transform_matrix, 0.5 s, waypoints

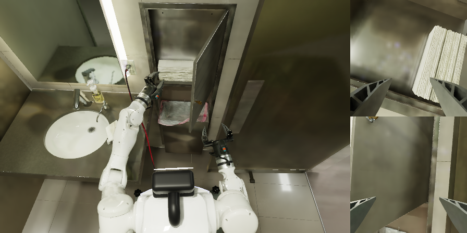R 421 -201 211, 96 18 20, 17 -98 8, 84. L 718 69 275, 87 -49 3, -15 -32 -94, 61. Camera -110 -8 1101, 56 0 -83, -3 -100 -2
right matrix: -0.215 0.169 0.962 0.421 0.042 -0.982 0.182 -0.201 0.976 0.079 0.204 0.211; gripper: 0.084
left matrix: -0.467 -0.146 0.872 0.718 -0.813 -0.317 -0.489 0.069 0.348 -0.937 0.030 0.275; gripper: 0.061

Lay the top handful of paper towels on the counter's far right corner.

left matrix: -0.319 -0.189 0.928 0.803 -0.948 0.064 -0.313 -0.018 -0.001 -0.980 -0.200 0.231; gripper: 0.060
